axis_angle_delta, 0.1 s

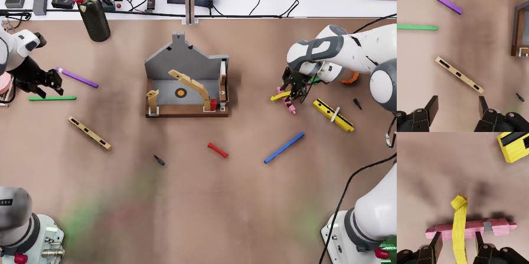R 544 -379 33, -6 25 -97, -96 -29 -1, 50. L 403 454 260, 0 -24 -97, 2 -97 24, 60. Camera -188 0 1147, 45 -2 -89, -1 -100 1

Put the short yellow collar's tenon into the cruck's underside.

right position: 0.0 0.0 0.0; gripper: 4.6
left position: 0.0 0.0 0.0; gripper: 6.0
